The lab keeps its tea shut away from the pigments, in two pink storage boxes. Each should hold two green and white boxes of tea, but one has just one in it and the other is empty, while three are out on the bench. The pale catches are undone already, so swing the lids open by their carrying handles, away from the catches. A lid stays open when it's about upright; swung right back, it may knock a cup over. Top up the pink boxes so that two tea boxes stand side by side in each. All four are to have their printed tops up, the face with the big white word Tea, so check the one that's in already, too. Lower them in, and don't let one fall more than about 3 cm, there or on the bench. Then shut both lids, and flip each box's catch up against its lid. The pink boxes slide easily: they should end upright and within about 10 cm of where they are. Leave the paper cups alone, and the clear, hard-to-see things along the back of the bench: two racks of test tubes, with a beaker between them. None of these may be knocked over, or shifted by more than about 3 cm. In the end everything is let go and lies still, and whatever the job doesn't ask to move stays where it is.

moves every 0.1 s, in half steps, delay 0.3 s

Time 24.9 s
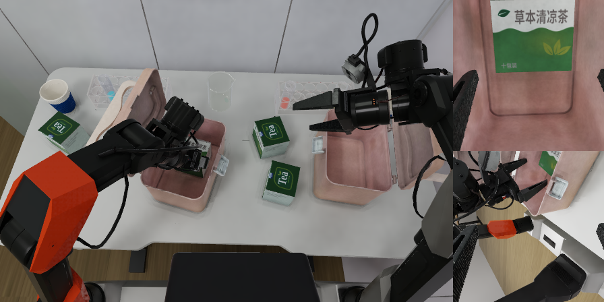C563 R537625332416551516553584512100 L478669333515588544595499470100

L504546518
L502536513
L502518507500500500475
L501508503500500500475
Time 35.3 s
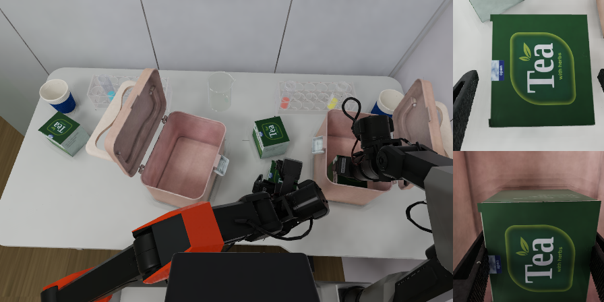C563 R581683329506594533599499485072 L538681321521564574596500473094

R496502499
R496502499
hold
R498482493 L500490500500500500507
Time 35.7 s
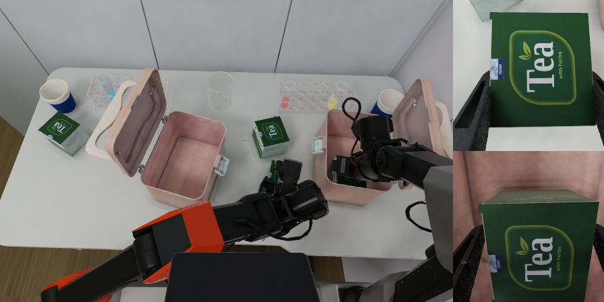C563 R581683329506594533599499484087 L538682321521564574596500473070

R497462484 L500482500
R494422476 L500466500
R492396469 L502450501
R474386489510492502500 L490432511486504497500
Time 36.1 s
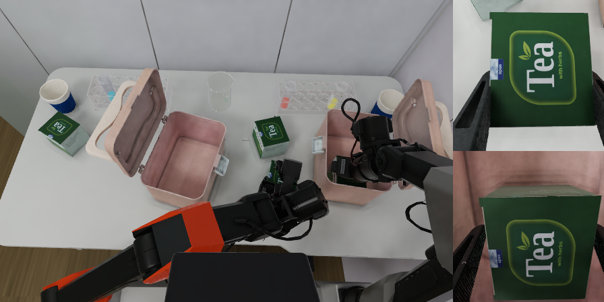C563 R581681327506595532599499484087 L537681321520565574596501473070

R457388508513486505500 L473424522474506497500
R429422536511478504505 L439400546477504494500
R411452553508474503505 L418386555484506492500
R397488561503470499510 L402376554499504491500
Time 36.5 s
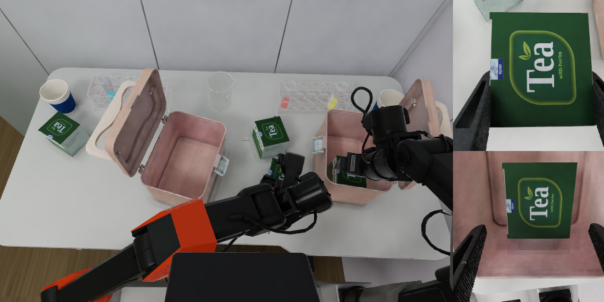C563 R578663323505594534599499487087 L536674320521571567595500470070

R395504562499472496507 L398370552515502488500
R392522563498472495507 L384398545520500492500
R391534565499472497500 L372424543519496494500
R401554562494476498500 L358468544515490499500
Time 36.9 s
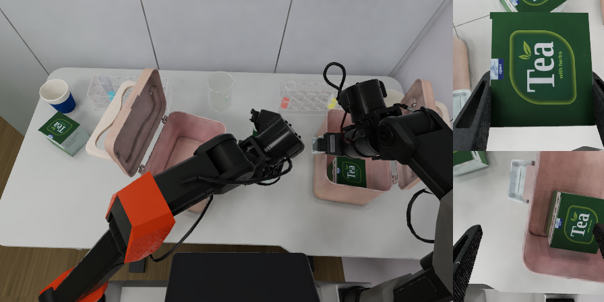C563 R559655334498592539600500506097 L517651332526574562594495466069

R411568559492480499500 L354496545514488503500
R432566548491486501500 L378516532509490503500
R449558535493490502500 L404520525506490502500
R474530518497494501500 L449508511504494499500
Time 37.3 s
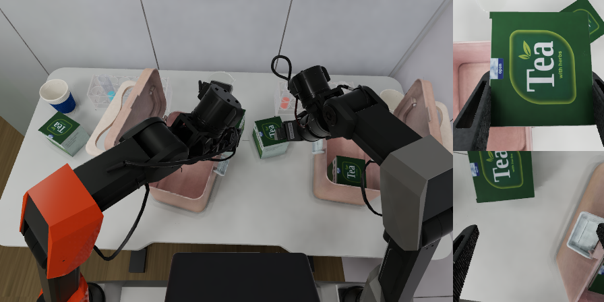C563 R542662345494593537598498520100 L496643339526567570595498468069

R488508509 L484498503
R496498501 L500492500
R496498501 L502492501
L502492501
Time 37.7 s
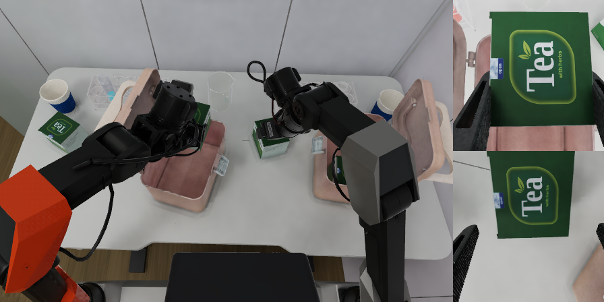C563 R535672350493594532597499525100 L480647344520566573596501473069

L503492499
L503494499
L502496501
hold
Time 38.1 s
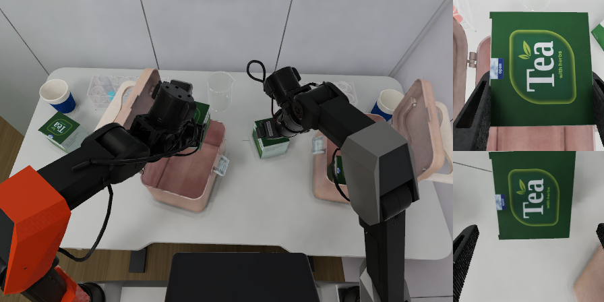C563 R534672350492594533597499525100 L480647344520565573596500473069

hold
R499510504 L502528501
R497522508 L502558501
R496538511 L499600497
R496552511 L499624497
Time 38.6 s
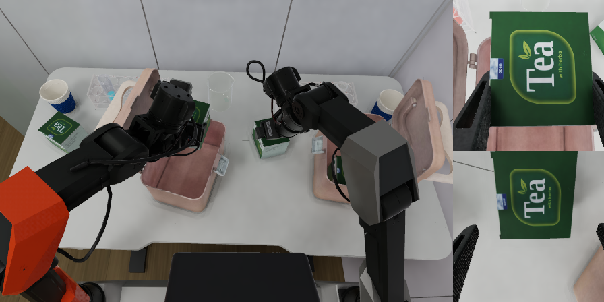C563 R534672351492594533597499526100 L480646344521564574596500473069

R498554512 L498624495
R498550510 L496618494495500502500
R501536509 L498590495
R502528507 L497566497
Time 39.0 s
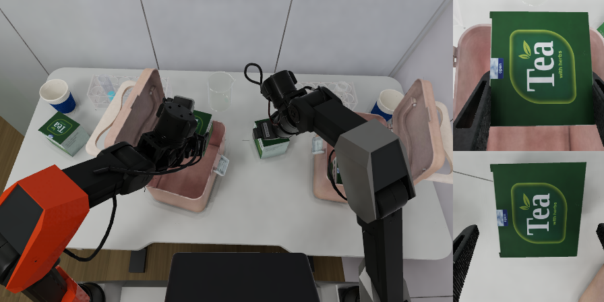C563 R533677353491594534597500526100 L481662345522562575596499473069

R502520505 L497542497
R503514503 L499530497
R504510501498500499466 L501516498497500501518
R504506501498500499466 L501508498497500501518
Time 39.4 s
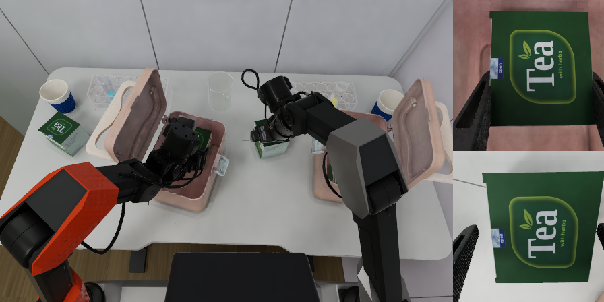C563 R532683355491594534597500526100 L480679344521564574596500472069

R504506501498502499478 L499504497500500500512
R504504501498502499495 L499506497
R504504501 L499506496
R502504501 L498508495
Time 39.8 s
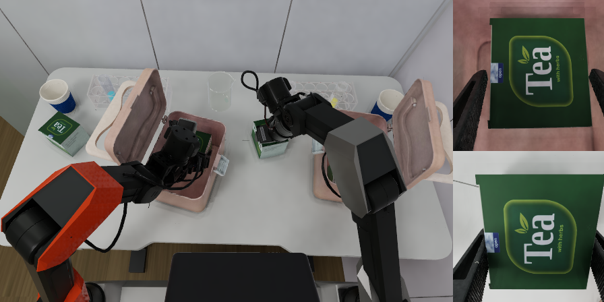C563 R532684355491594533596500527071 L481679345522563574596499472086

R502504501 L499506497
R502494501 L493492483
R502484501 L490476469
R502466501 L485448441
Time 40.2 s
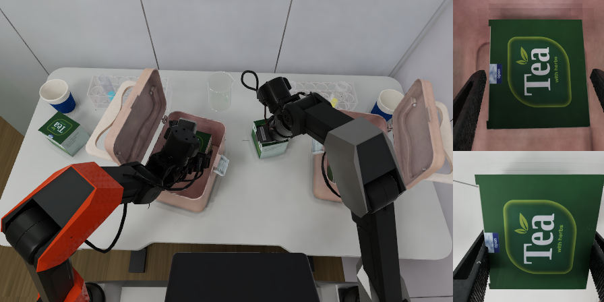C563 R532684355491594533596500526069 L481679344522563575596499472087

R499450502 L480430427
R501438504507502505500 L476422413501498496500
R502436505509504505500 L476424408500496494500
R510432502508506507500 L471428398499496491500
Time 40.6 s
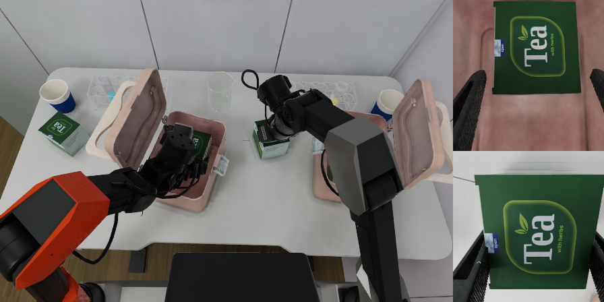C563 R533682354493595530597499526069 L478674337522564574596499472087

R515428501508508507500 L465432392500494489500
R525420501510510508500 L431450396496488488500
R530414498512512509500 L403468403492482487500
R537414497512514509500 L372496437488468493506
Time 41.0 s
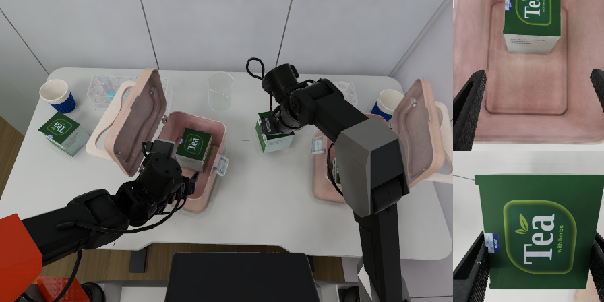C563 R535671354492594533597501523069 L472659316521564574597494478087

R542418496510512508500 L360514464485462499506
R546428496509512505500 L354534498476448506507
R551436495509514505500 L354542515471440511505
R556446493508514503500 L359544536466436511506
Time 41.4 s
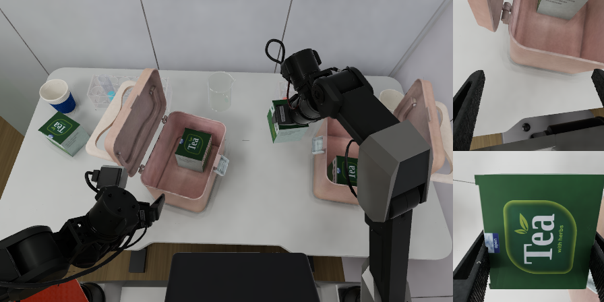C563 R541659354491592537599503516069 L453656302514568572599487493091

R562450493506514502500 L363546548464436510500
R567462490502514501500 L370542570464438506500
R571470492501514498500 L376538583464440500500
R574482491499514497500 L392524604470446494500
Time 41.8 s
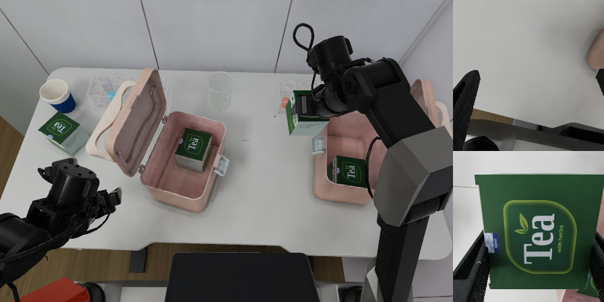C563 R551650353493591541600505507069 L426664306484581557595496532098

R577488492497516497500 L408514618478452490500
R576496489495516496500 L429502625490460488500
R570500489494514498500 L441500623496466488500
R563502491495512496500 L452498615499470491500
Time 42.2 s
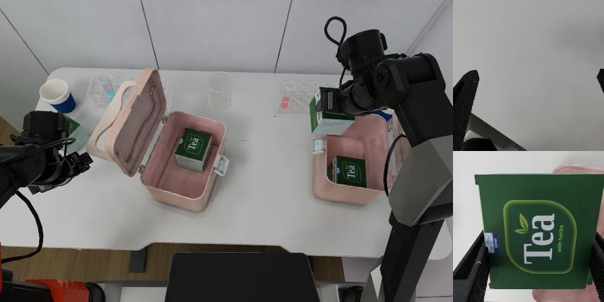C563 R565646351498592539600504497069 L405670322469591529577506564099

R560504492495512496500 L458500610503474492500
R547504494497510497500 L470506589504480495500
R538506495497508497500 L475508568503486497500
R520502497 L487506536503492499500
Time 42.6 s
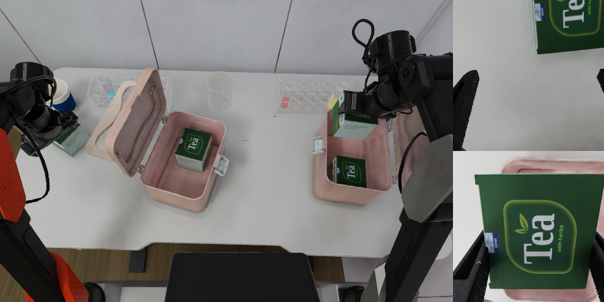C563 R578648350503594535599502488069 L395669345470594519560503580099

R507496498 L493502514
R500494500
R500494500
R500494500
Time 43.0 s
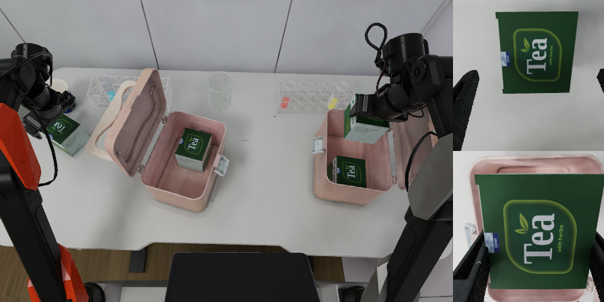C563 R584650349505595532599500484069 L391670356470594518553501585099

R500492500
R498494499
R498494499
R500496500
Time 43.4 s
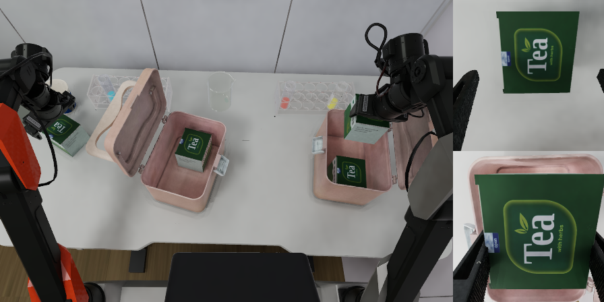C563 R584649349506595532599500484069 L391670356470594518553501585099

hold
hold
hold
R498516499 L499506502
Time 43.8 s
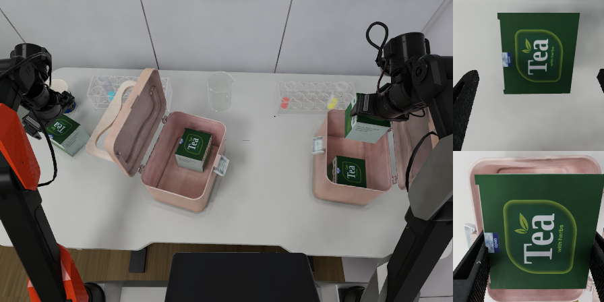C563 R584649349506594532599500484069 L391670355470594518553501585099

R499530497 L497512503
R498562493498496499500 L494524506
R498582493498494499500 L491534507
R500600489 L488542509
R500606489 L489550507
R500596489 L490546505
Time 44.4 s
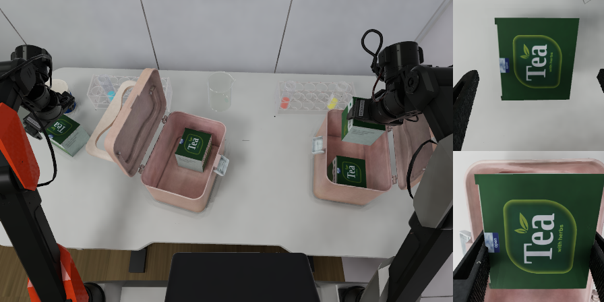C563 R584656350506594535599499485069 L390672357470593519552499585099

R499584491 L490538503
R499562496 L493528502
R499550496 L495524502
R499534496 L497518501
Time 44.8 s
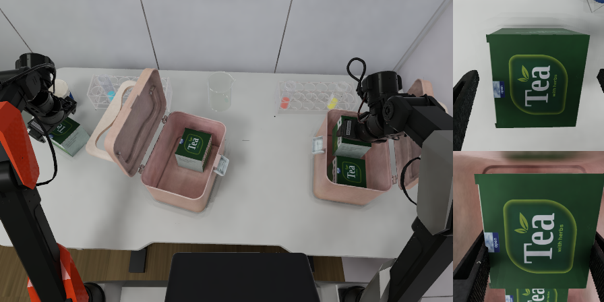C563 R584675349506594534599499486069 L388680358470594519552499585099

R499524497 L498514499
R499514497499500502518 L500508500498502499467
R498508499499500502518 L500504500498502499467
R499504497499500502512 L500504500498502499479
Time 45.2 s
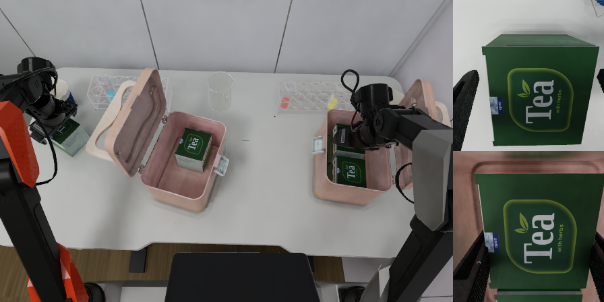C563 R584682348506594533599499486069 L387683359470594519552500585099

R499504497 L500504500498500499495
R499504497 L500504500
R499504497 L500504500
R499504497 L501504498
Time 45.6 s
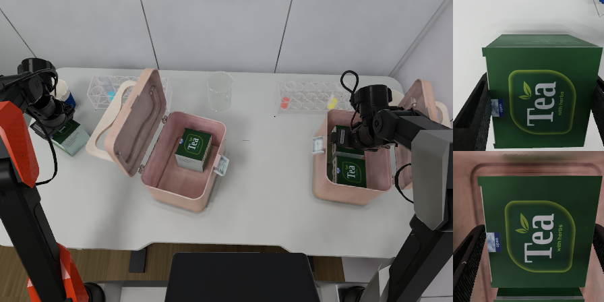C563 R584682349506594534599499486087 L387683359470594518553500585070

R499484491 L501494498
R499464485 L500484500
R496424475 L500466500
R494398470 L499450502
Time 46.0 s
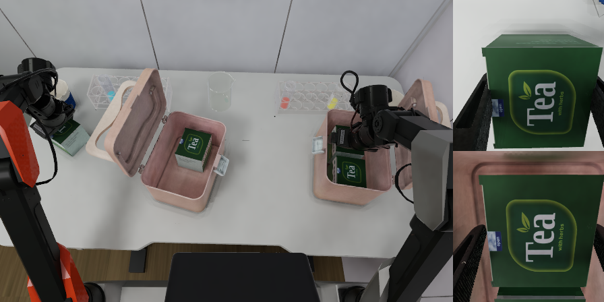C563 R584682348505594533599499486087 L387683359471594518553500585069

R486392469511504506500 L506424496508506501500
R479402469516508510500 L511408487512514502500
R472414464519510518500 L521386471514520503500
R466420464522510521500 L530374464518522504500
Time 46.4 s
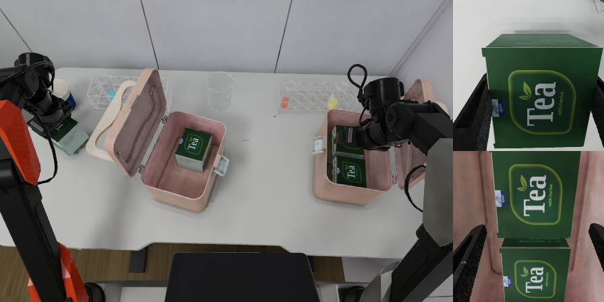C563 R583669342505594533599500486087 L387679358471594516553502585069

R464420457525512524500 L541366451522526504500
R463422450525512526500 L548364443522528504500
R471422445525510530493 L557362431524530504500
R476424442527510531493 L559366430526532505500
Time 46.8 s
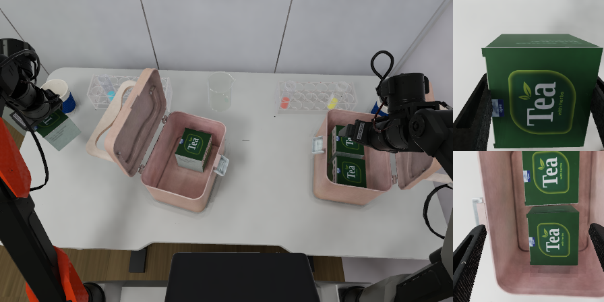C563 R577653336496589544597515479087 L391660352473593526564497577069

R491432442528514534487 L566370424530532505500
R500438441528514534490 L569374421532532505500
R516448438528516536484 L579382418533536503500
R522454438529516536489 L583388417533538501500
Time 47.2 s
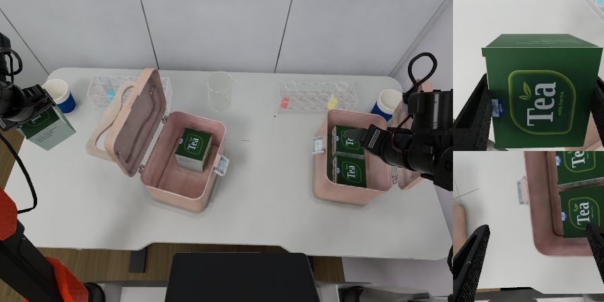C563 R571638326482578560589539476079 L401637340479588543579489561069

R535466438529522536484 L597398420535540498500
R541474440529526536489 L607406422534544495500
R548486445530532534486 L625426430528550493500
R554494450533536533491 L636442441523554489500
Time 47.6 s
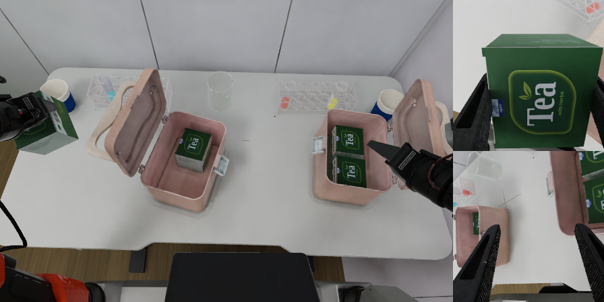C563 R573628315470559575573565479060 L416616325491577563591480537069

R561510460529538532493 L643476456510554491500
R568522470526542533500 L642498471499550496500
R575536480522538533500 L631544496484542509500
R579544486518534532500 L620580516476536519500
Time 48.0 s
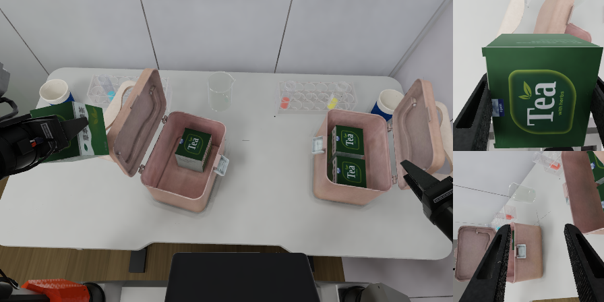C563 R581624305473533591550585484044 L440604313518567572596472502069

R577550494512526532500 L595612532470526530500
R571552498508518531500 L574626542468518535500
R562552505506508532500 L551632546470512536500
R556552510502502529500 L538634548470510536500
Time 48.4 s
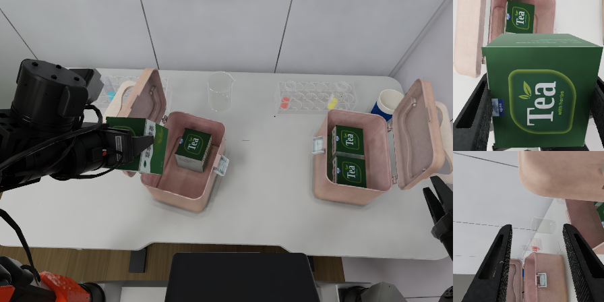C563 R594629301488513598527596491042 L464614313531576558595476480069

R541546511500498523500 L522612540476508530500
R530536511499498521500 L514586533484506522500
R515518505500498511500 L507542517494504511500
R506508502 L502510505
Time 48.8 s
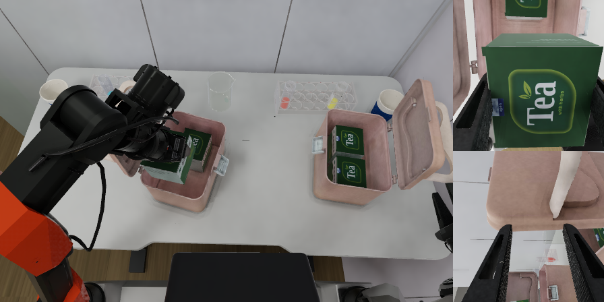C563 R605638302490507599509599494042 L474640322515592537597494474069

L500492500
L498490499
L498490499
L500490500
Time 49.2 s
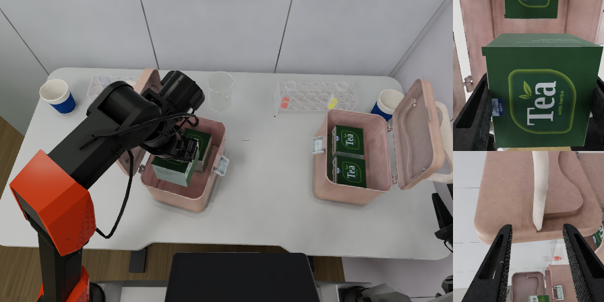C563 R608641303489506599503600494042 L475649325509595531596500472069

L500492500
hold
hold
R502500505
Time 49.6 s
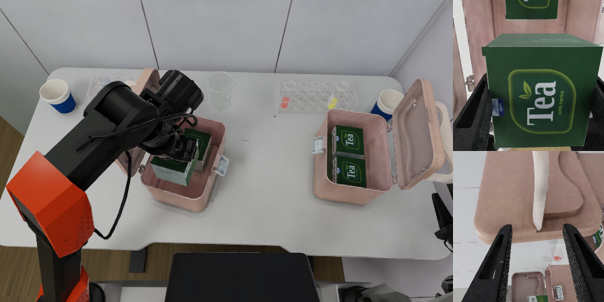C563 R608641303489506599503600494042 L475648325509594532596500472069

R505502510499500502500
R511504517501502504500
R516506521500502506500
R509508529
R502506537
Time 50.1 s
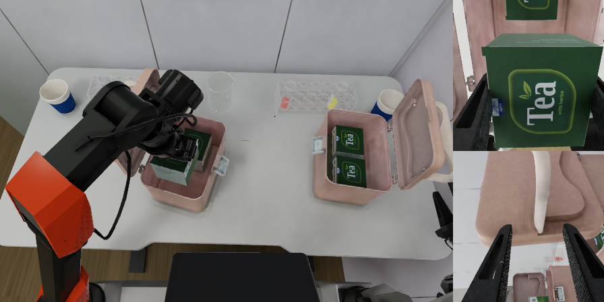C563 R609641305489505599501600495042 L475648325509594533596500472069

R494504534
R494504528
R496504516500498500460
R497502508500498500460
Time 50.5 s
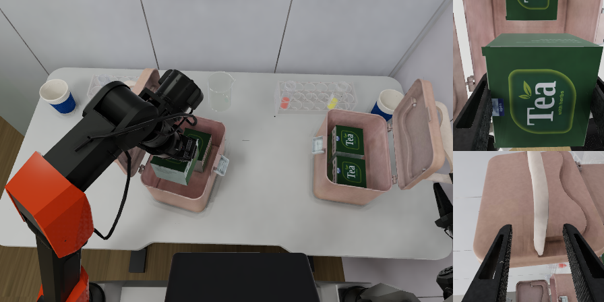C563 R611642310490505599499600495042 L475648325509594533596500472069

R499502502499500502471
R499500502500500500491
R499500502500500500491
R499500502500500500491
